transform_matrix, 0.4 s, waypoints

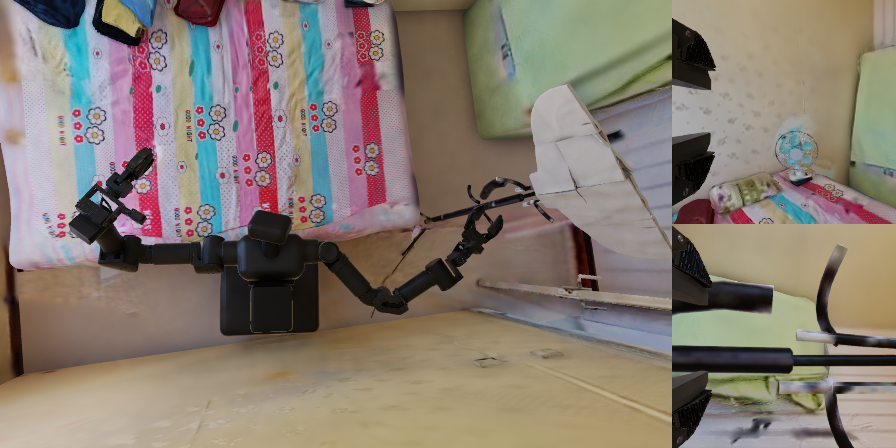R 152 -894 624, 78 -61 15, -62 -78 3, 60. L 316 384 810, 78 -60 -16, -8 15 -98, 39. Camera -25 8 2223, 8 -15 -98, -2 -99 15
right matrix: -0.100 -0.621 0.778 0.152 0.121 -0.783 -0.610 -0.894 0.988 0.033 0.154 0.624; gripper: 0.060
left matrix: -0.616 -0.085 0.783 0.316 -0.785 0.152 -0.601 0.384 -0.068 -0.985 -0.160 0.810; gripper: 0.039

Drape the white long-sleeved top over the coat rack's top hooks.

right matrix: -0.107 -0.626 0.773 0.141 0.131 -0.779 -0.613 -0.878 0.986 0.035 0.165 0.621
left matrix: -0.616 -0.085 0.783 0.316 -0.784 0.154 -0.601 0.384 -0.070 -0.984 -0.162 0.810; gripper: 0.040
